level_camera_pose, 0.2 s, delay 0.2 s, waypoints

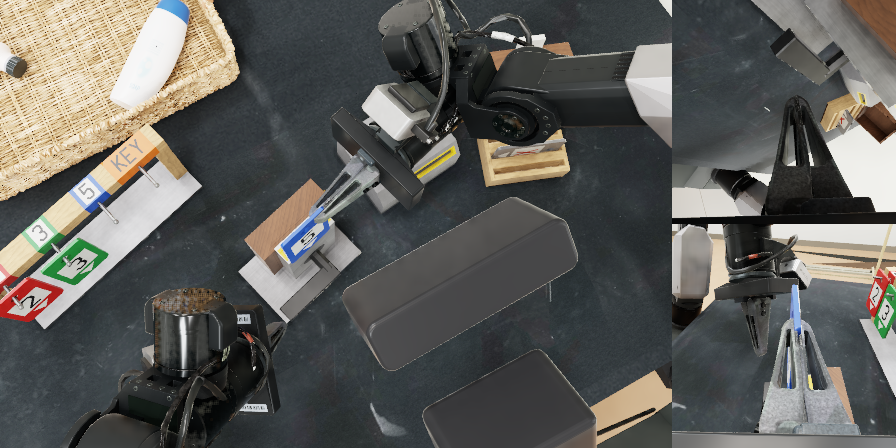R -12 584 137, -72 1 -69, -69 5 72, 4. L -63 692 32, 33 84 42, -15 -39 91, 0. Camera 817, 0 98 21, 100 0 0
R497646284428501431431505572004 L484673258533584542485461591000

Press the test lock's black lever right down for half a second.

R496648287429495430430500571000 L484673258533584542485460591000
